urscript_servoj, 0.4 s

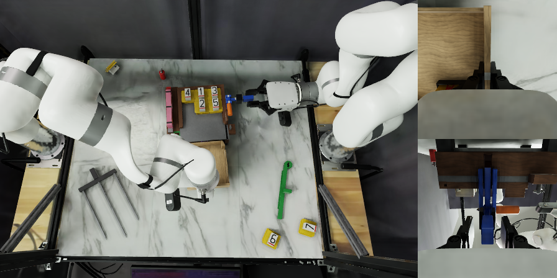R joints -66 10 -10 108 88 -1, 137 -201 131, -9 100 -1, -100 -9 0, 35. L joints -15 34 -85 -1 48 -199, -161 -52 60, 0 0 -100, -100 -10 0, 7. Camera -317 -66 991, 33 1 -94, 1 -100 0
servoj([-1.1575, 0.1799, -0.1663, 1.8932, 1.5430, -0.0230]) # right
rq_move(154) # right
servoj([-0.2544, 0.5946, -1.4825, -0.0261, 0.8423, -3.4756]) # left
rq_move(235) # left

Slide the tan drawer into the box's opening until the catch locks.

rq_move(152) # right
servoj([-0.2403, 0.5841, -1.4666, -0.0274, 0.8361, -3.4617]) # left
rq_move(255) # left
